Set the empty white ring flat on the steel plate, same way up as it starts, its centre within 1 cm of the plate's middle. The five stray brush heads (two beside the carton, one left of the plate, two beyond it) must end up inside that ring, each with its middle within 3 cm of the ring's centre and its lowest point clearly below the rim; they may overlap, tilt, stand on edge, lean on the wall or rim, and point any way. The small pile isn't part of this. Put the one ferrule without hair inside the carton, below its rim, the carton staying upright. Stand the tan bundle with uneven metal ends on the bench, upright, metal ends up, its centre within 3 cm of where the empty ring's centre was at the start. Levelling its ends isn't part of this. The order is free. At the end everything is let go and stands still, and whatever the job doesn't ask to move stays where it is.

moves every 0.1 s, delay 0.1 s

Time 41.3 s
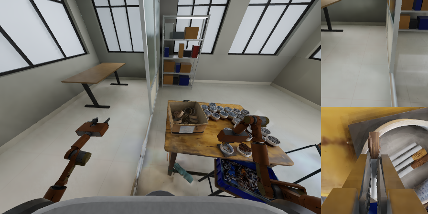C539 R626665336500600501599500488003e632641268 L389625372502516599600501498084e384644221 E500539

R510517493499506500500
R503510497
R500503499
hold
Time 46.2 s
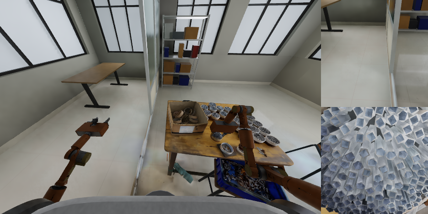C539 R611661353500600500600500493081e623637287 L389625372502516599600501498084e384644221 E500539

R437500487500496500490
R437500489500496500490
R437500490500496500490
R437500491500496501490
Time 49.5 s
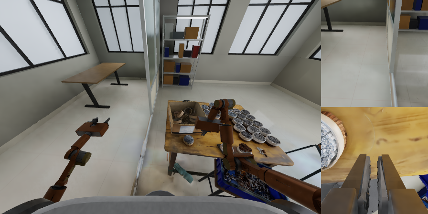C539 R588647348497600494594501467003e602634297 L389625372502516599600501498084e384644221 E500539

R557501512495530502500
R552501525495530503500
R535500542496531504500
R519499555497531504500
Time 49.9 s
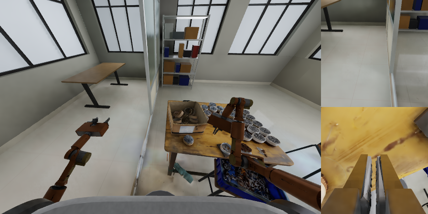C539 R609648358489599489569499427002e608630303 L389625372502516599600501498084e384644221 E500539

R505498560497529505500
R498498561497529505500
R493505560498528505500
R490511558499526504500
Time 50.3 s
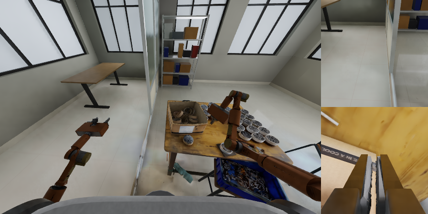C539 R610649384479597493531500405002e604619316 L389625372502516599600501498084e384644221 E500539

R485527538500522504500
R482539520500519504500
R485536507499511503500
R490527501500504501500
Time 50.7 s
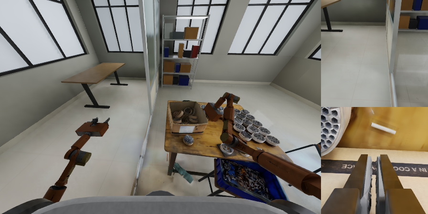C539 R603662395473596498505500400002e600616319 L389625372502516599600501498084e384644221 E500539

R495514499e502506494
R498505499e504503497
hold
hold
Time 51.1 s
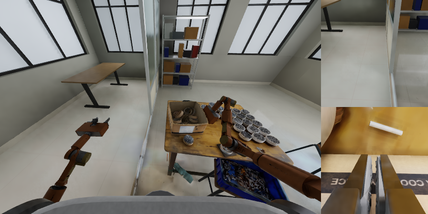C539 R602666395472596499504500400002e599618317 L389625372502516599600501498084e384644221 E500539

hold
R500512497
R500524495
R496525495
R493521497
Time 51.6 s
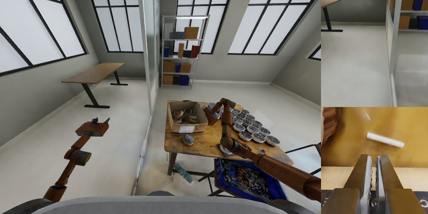C539 R602672394473596499503500400002e599620315 L389625372502516599600501498084e384644221 E500539

R496511499
R499503500
hold
hold
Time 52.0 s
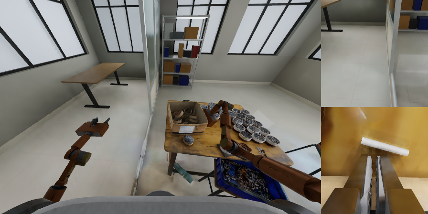C539 R601674394473596500503501400002e599621314 L389625372502516599600501498084e384644221 E500539

R508500500
R515500500
R518501500
R521501500
R521501500
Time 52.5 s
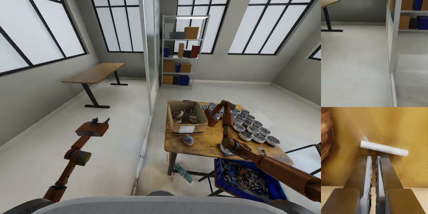C539 R606674394472596500504501400002e603620315 L389625372502516599600501498084e384644221 E500539

R521501500
R520501500
R519500500
R512490500
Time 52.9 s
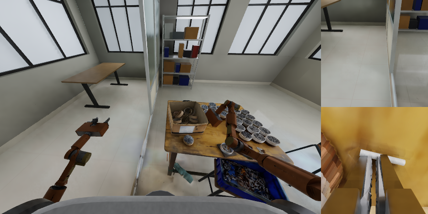C539 R615674394472596500504501400002e607619316 L389625372502516599600501498084e384644221 E500539

R506480500
R502476500
R502477500
R501488500
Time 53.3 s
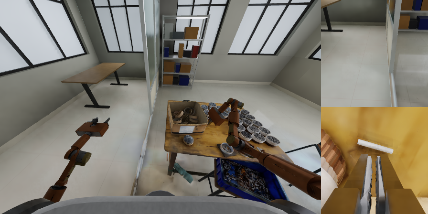C539 R617667393472596499504500400002e609618317 L389625372502516599600501498084e384644221 E500539

R500497501
hold
hold
hold
R515502500500498500540
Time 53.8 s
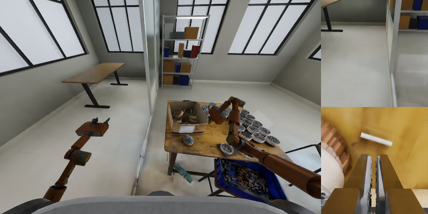C539 R617666393472596499503500400002e611617318 L389625372502516599600501498084e384644221 E500539

R530505500500496499540
R529505499501478495540
R520505498502461491525
R516505497503457490511
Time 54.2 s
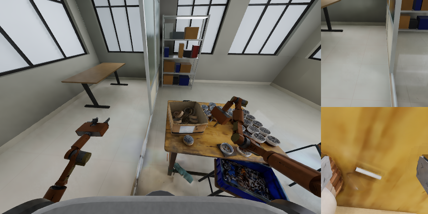C539 R628668393481598493535500406065e617616318 L389625372502516599600501498084e384644221 E500539

R513506496505456491500
R506509496507456492500
R500511496507456493500
R490513496506465495500
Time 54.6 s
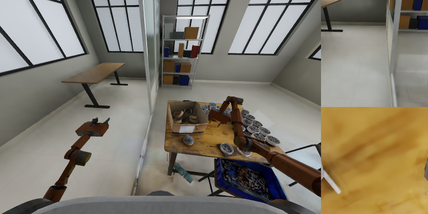C539 R630671392497600495586500449066e619619315 L389625372502516599600501498084e384644221 E500539

R483513497505474497500
R482512498503487499500
R485510499
R491505500
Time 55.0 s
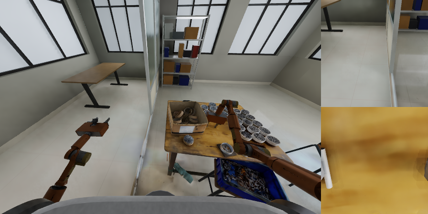C539 R624675392500600500595500470066e618624310 L389625372502516599600501498084e384644221 E500539

R498501500
hold
hold
R499501500500500500460
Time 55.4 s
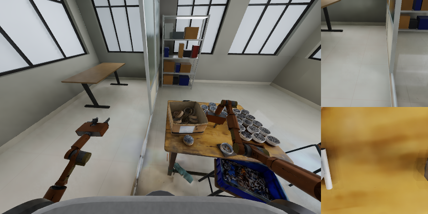C539 R623675392500600501595500470066e617624310 L389625372502516599600501498084e384644221 E500539

R500501500500500500460
R501501500500500500460
R501500499500500500475
R500500499499500500490
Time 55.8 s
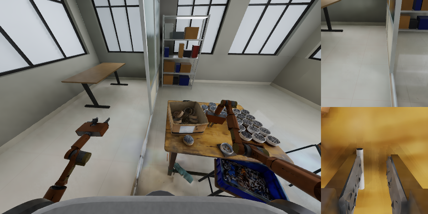C539 R622675392499600501595501470007e617624310 L389625372502516599600501498084e384644221 E500539

R500501500
hold
hold
hold
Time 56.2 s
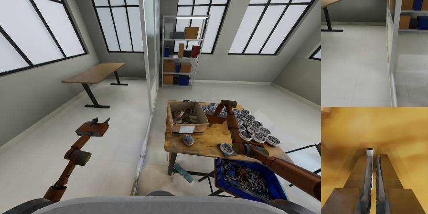C539 R622675392499600500595501470002e617623311 L389625372502516599600501498084e384644221 E500539

hold
R500490499500507501500
R500479499499514502500
R499474501497528504500
R497471503497539506500
R492473504499541508500
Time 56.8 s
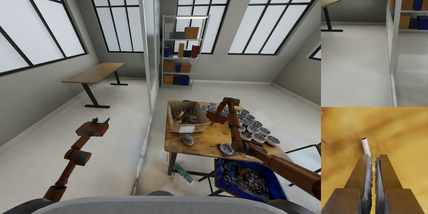C539 R623667391494600497576503435001e614621314 L389625372502516599600501498084e384644221 E500539

R487476505500541508500
R481482507501541508500
R477486509502541508500
R476492508502532506500
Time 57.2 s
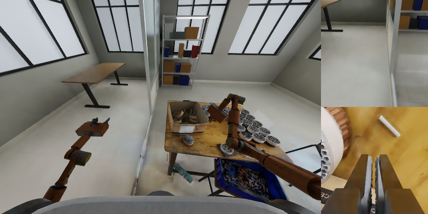C539 R616659393482598505522509403001e606620316 L389625372502516599600501498084e384644221 E500539

R477496508502523504500
R486499505501511502500
R496500501
hold
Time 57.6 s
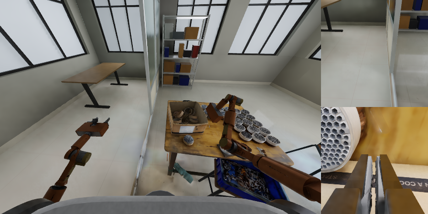C539 R609658395480598510502511401001e598620315 L389625372502516599600501498084e384644221 E500539

hold
R510506496500497500517
R519512492499494499517
R520512491498475495505
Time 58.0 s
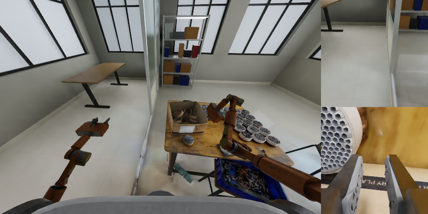C539 R613659394481598510506511401018e601620315 L389625372502516599600501498084e384644221 E500539

R515509493498456491500
R514507494499451490500
R514506495500451490500
R514507495502456490500
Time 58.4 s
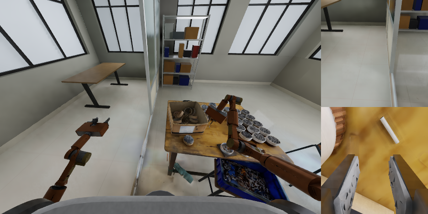C539 R619663392492600499570505429018e611621314 L389625372502516599600501498084e384644221 E500539

R514508495503460492500
R509506496501478496500
R503501499500496499500
hold
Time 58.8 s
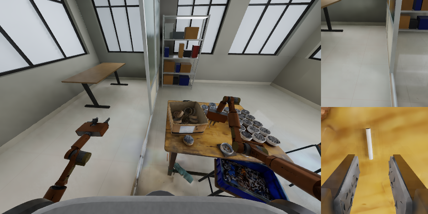C539 R623666389500600499591500458018e616623312 L389625372502516599600501498084e384644221 E500539

hold
hold
R499508501501503500500
R498516503501506499500
R498519503500506500500
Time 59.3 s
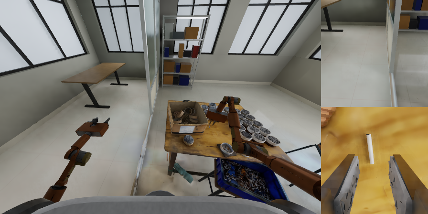C539 R622668391500600501589500454018e616623311 L389625372502516599600501498084e384644221 E500539

R498521502500506500500
R499517501500504500500
R499513500
R500507500
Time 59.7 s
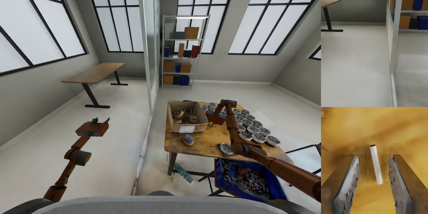C539 R622675392500600501586500449018e614624310 L389625372502516599600501498084e384644221 E500539

R500502500
hold
hold
R500500500500500500487
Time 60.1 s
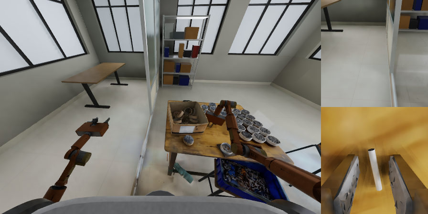C539 R622676392500600500586500449018e615624310 L389625372502516599600501498084e384644221 E500539

R500500500500500500487
hold
hold
hold
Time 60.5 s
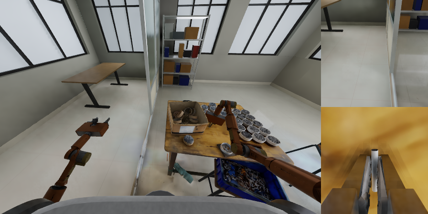C539 R622676392500600500586500449003e615624311 L389625372502516599600501498084e384644221 E500539

hold
R501488499500500500496
R502476500
R503459500
R503446501
R503440502
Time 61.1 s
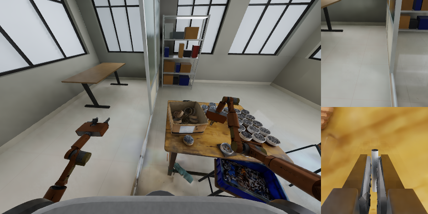C539 R622661391500600499586500449003e615620314 L389625372502516599600501498084e384644221 E500539

R503439501500500500507
R499439501500496500500
R495440500501491500507
R474455496501487500500
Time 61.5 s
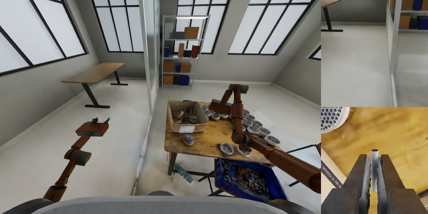C539 R622636391500600499589500454003e615613322 L389625372502516599600501498084e384644221 E500539

R455469492500485500500
R443485489500482500500
R441494489500482500500
R439499489500482500500
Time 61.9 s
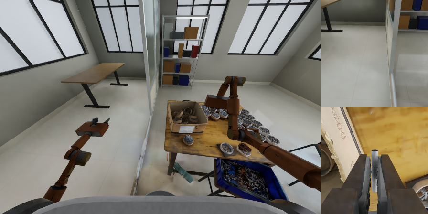C539 R601627386500600499597499477003e608611325 L389625372502516599600501498084e384644221 E500539

R440500489500482500500
R444501489500485500500
R447501490500487500500
R460503493500492500500
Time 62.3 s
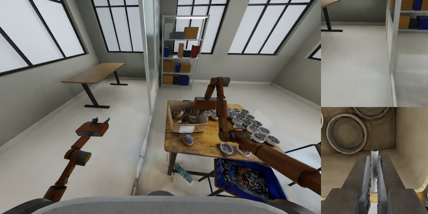C539 R578628382501600500600499499003e596612323 L389625372502516599600501498084e384644221 E500539

R472505495500496500500
R487503497
R497501499
hold
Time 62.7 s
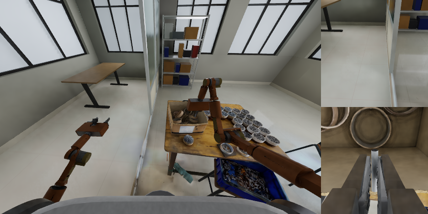C539 R570628381500600500600500503003e591613322 L389625372502516599600501498084e384644221 E500539

hold
R499512500
R499523500
R500541499
R499554500
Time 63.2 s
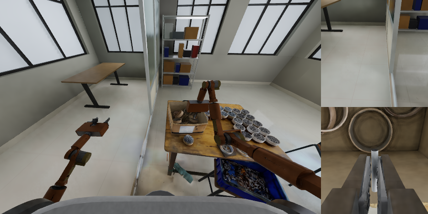C539 R570637382500600501600499503003e591617318 L389625372502516599600501498084e384644221 E500539

R500559498
R500558498
R500551499
R500544499
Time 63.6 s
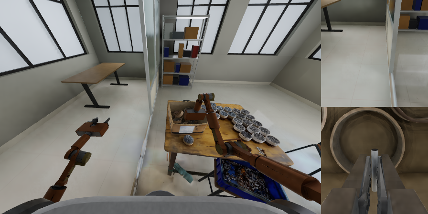C539 R570661381501600500600499503003e592625310 L389625372502516599600501498084e384644221 E500539

R500532499
R500523499
R500512499
R500503500
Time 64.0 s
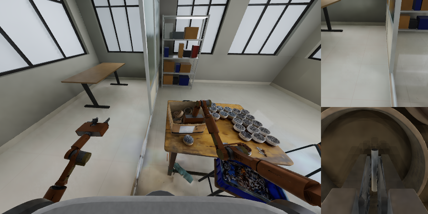C539 R570671381501600500600499503003e593628306 L389625372502516599600501498084e384644221 E500539

hold
hold
R500489500500500500515
R500478499500500500515
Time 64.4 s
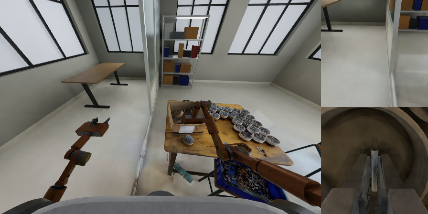C539 R570670380501600499600499503013e593627307 L389625372502516599600501498084e384644221 E500539

R500462500501500500505
R500451501
R500445502
R500443501
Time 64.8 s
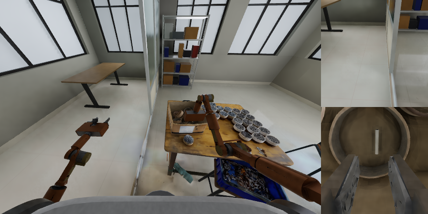C539 R570652380501600500600499504018e592622312 L389625372502516599600501498084e384644221 E500539

R500447501
R500452502
R500464501
R500474501
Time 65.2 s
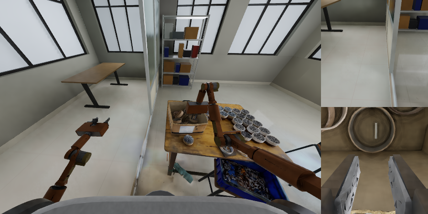C539 R569631381500600500600500504018e591615320 L389625372502516599600501498084e384644221 E500539

R500487501
R500496501
hold
hold
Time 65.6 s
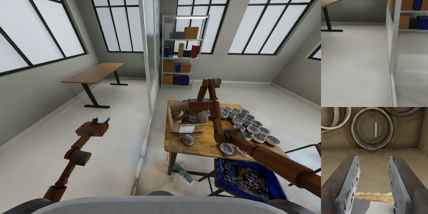C539 R570629381501600500600499504018e590613322 L389625372502516599600501498084e384644221 E500539

hold
hold
hold
hold
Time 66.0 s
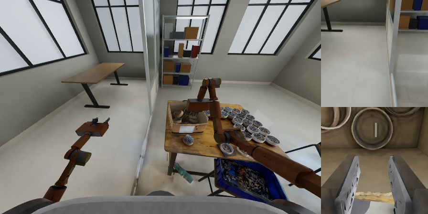C539 R570629381501600500600499503018e590613322 L389625372502516599600501498084e384644221 E500539

hold
hold
hold
hold
